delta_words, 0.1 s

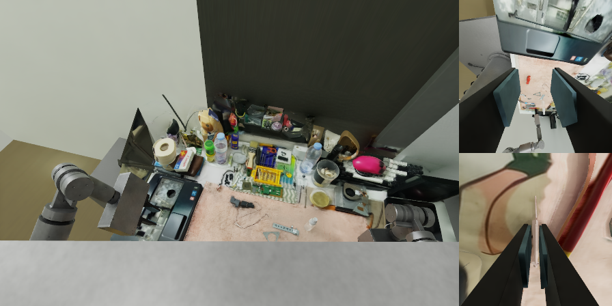R 528 861 153, 0 99 -12, -100 0 0, 7. L -238 682 219, 41 91 -3, 9 0 100, 34. Base. Camera 875, 1 83 56, 100 -1 0

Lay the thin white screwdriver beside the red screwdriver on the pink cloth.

R up 1 away 3 tipaway 0 close 7 L right 0 close 1 B500500500
